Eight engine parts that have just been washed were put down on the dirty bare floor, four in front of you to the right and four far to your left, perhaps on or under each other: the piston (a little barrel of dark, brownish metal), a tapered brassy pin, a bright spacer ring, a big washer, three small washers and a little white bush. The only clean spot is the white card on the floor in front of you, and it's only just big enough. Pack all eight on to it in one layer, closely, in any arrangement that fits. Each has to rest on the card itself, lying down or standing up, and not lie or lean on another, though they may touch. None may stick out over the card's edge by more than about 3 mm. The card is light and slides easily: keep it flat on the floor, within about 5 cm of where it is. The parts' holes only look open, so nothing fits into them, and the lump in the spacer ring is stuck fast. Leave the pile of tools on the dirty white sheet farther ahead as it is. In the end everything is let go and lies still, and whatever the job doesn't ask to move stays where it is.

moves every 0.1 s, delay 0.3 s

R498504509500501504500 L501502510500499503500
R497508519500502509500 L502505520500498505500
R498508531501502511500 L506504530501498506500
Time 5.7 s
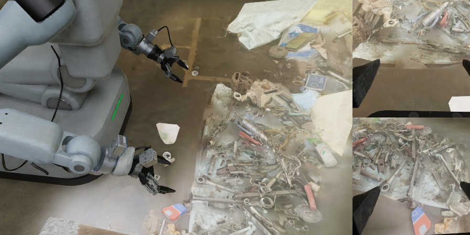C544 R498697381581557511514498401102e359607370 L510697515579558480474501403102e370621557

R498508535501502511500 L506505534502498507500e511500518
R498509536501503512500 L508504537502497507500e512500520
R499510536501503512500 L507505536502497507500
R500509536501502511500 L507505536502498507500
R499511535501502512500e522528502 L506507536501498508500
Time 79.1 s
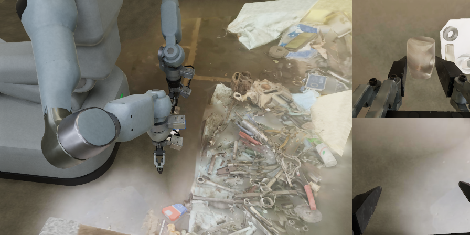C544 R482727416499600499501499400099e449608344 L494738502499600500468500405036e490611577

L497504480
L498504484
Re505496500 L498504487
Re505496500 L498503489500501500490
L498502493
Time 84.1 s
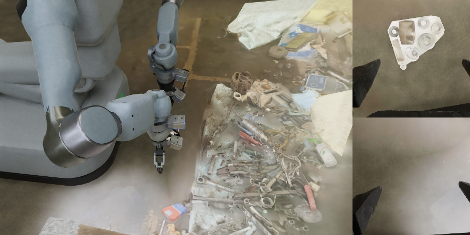C544 R482727416499600499501499400099e450607344 L487722479499600500464500407101e493619565

hold
hold
hold
hold
hold
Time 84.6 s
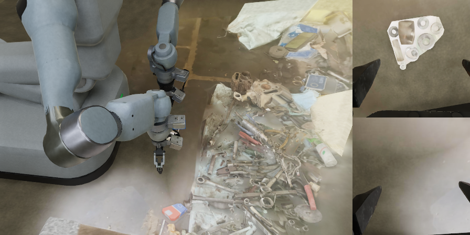C544 R482727416499600499501499400099e450607344 L487722479499600500464500407101e493619565

hold
hold
hold
hold
hold
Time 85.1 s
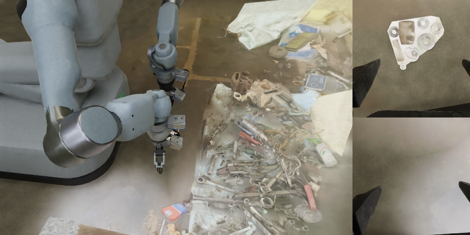C544 R482727416499600499501499400099e450607344 L487721479499600500464500407101e493619565

done
